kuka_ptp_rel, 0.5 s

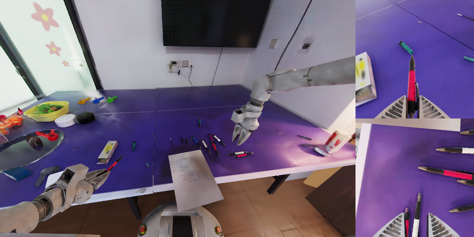R joints 44 -50 -138 -80 28 1 65, 399 -317 121, -3 11 -99, 96 29 0, 27. L joints 130 16 -35 -147 -9 31 -28, 221 359 88, 80 -13 -58, -32 -92 -24, 13. Base. Camera -112 27 610, 84 0 -55, 0 -100 1

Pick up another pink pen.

R: PTP_REL {A1 -2.73, A2 -1.48, A3 -1.06, A4 8.83, A5 -2.76, A6 6.21, A7 0.27}
R: GRIP(27.4)
L: PTP_REL {A1 -3.96, A2 -5.00, A3 -6.99, A4 1.49, A5 -8.31, A6 10.97, A7 -0.75}
L: GRIP(0.0)
